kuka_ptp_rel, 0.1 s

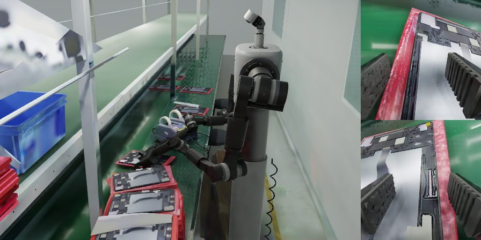R joints -84 96 53 -90 -38 57 66, 547 -80 38, 81 -1 -59, -20 -95 -25, 51. L joints -96 -96 146 -80 39 48 -72, 603 55 41, 77 -27 -58, -14 -96 25, 52. Camera 125 1767 930, 13 -93 -34, -99 -14 0

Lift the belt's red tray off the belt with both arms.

R: PTP_REL {A1 -0.21, A2 -0.07, A3 -0.09, A4 -0.19, A5 -0.09, A6 0.03, A7 0.12}
R: GRIP(47.7)
L: PTP_REL {A1 0.21, A2 -0.01, A3 -0.06, A4 0.01, A5 0.22, A6 -0.14, A7 0.01}
L: GRIP(47.3)
